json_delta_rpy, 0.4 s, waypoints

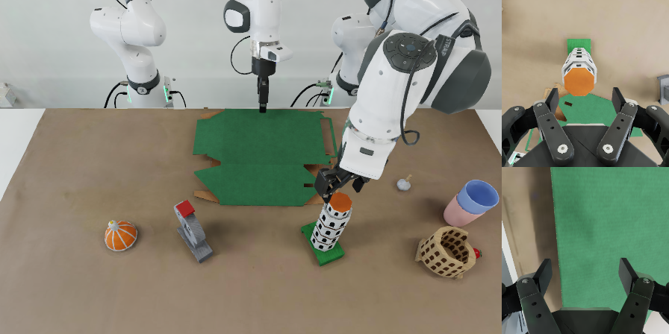R 240 37 92, 34 -1 -94, 94 -2 34, 75. L 681 179 270, 4 -3 -100, 36 -93 5, 75. Camera 1045 -31 878, -58 3 -81, 2 100 2

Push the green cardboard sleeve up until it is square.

{"right": {"position": {"x": 0.0, "y": -0.1, "z": -0.3}, "grip": 0.85}, "left": {"position": {"x": -54.5, "y": -86.3, "z": -29.2}, "rotation": {"roll": 0.3, "pitch": -2.0, "yaw": -9.9}, "grip": 0.68}}
